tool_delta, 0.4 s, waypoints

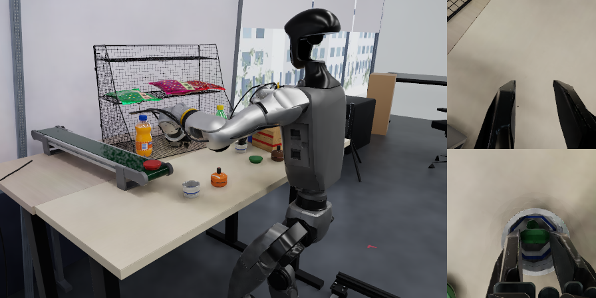R 72 407 1291, -35 94 5, 16 0 99, 22. L -129 340 1037, 11 70 70, 99 1 -15, 28. Camera 443, 0 32 95, 100 -1 0

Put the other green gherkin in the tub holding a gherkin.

R502501494500499500478 L500500500500500500501
